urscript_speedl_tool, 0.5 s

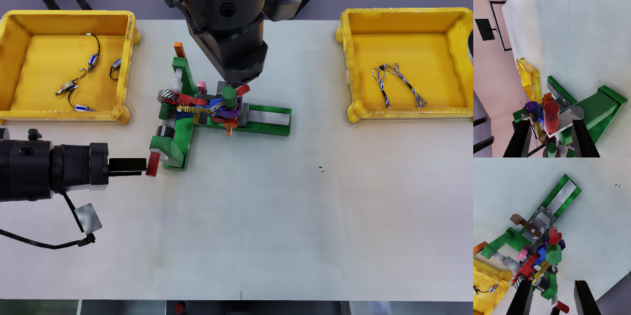R -13 340 244, 1 100 0, 56 0 -83, 40. L -172 441 115, 86 48 15, -49 87 6, 39. Camera 602, 0 96 29, 100 0 0

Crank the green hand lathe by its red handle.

speedl(in_tool([0.000, 0.000, 0.000, 0.00, 0.00, 0.00]), a=5) # right
rq_move(26) # right
speedl(in_tool([-0.001, 0.000, 0.018, 0.00, 0.01, 0.00]), a=5) # left
rq_move(36) # left
